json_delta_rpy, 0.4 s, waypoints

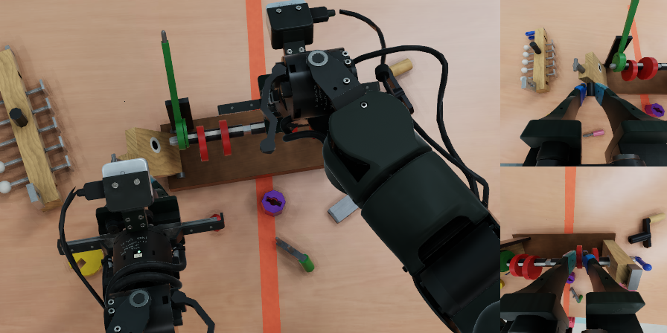R 368 -40 79, 28 5 -96, 11 -99 -2, 8. L 283 130 81, 81 9 -58, 11 -99 -1, 12. Camera 40 25 918, 30 -2 -95, -6 -100 0

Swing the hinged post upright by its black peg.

{"right": {"rotation": {"roll": -0.1, "pitch": 0.5, "yaw": -0.3}, "grip": 0.00}, "left": {"position": {"x": 1.2, "y": -14.1, "z": 8.0}, "rotation": {"roll": -0.9, "pitch": 0.0, "yaw": -0.5}, "grip": 0.00}}
